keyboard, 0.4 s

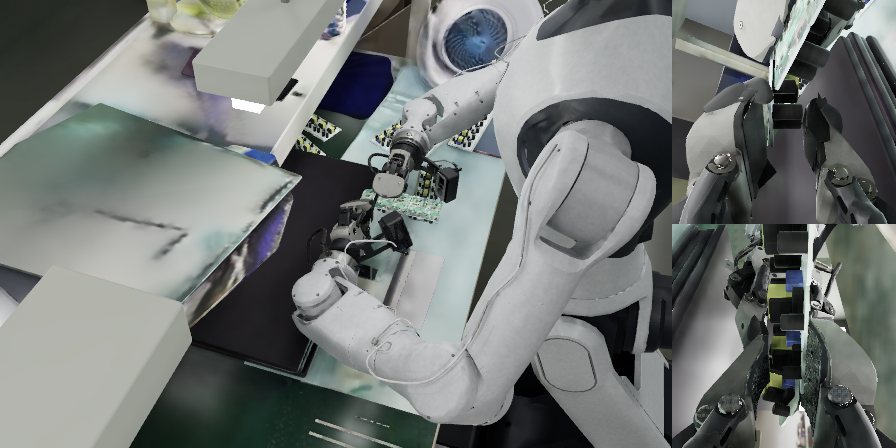R 96 882 922, -33 0 -95, 0 -100 1, 17. L 52 890 902, 32 1 95, 39 91 -14, 16. Camera 1044, 0 72 70, 100 0 0

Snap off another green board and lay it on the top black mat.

R> a1 f1 w1 x17 L> a52 f1 s1 k5 q9 j1 x16
